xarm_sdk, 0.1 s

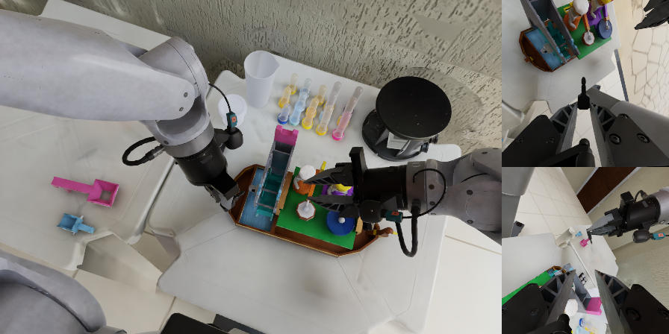R 318 -20 339, -13 87 -48, 51 47 72, 28. L 247 118 318, -24 -35 -91, -44 -79 42, 17. Camera 100 12 897, 37 13 -92, 34 -94 0
right.set_servo_cartesian([317.8, -20.0, 338.7, 123.6, -30.7, 170.0])
right.set_gripper_position(292)
left.set_servo_cartesian([246.7, 117.8, 317.9, 155.0, 2.0, -30.1])
left.set_gripper_position(175)

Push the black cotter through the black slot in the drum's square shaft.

right.set_servo_cartesian([301.9, 8.9, 336.3, 117.7, -27.2, 179.2])
right.set_gripper_position(279)
left.set_servo_cartesian([245.7, 115.8, 319.3, 154.5, 1.9, -30.1])
left.set_gripper_position(0)
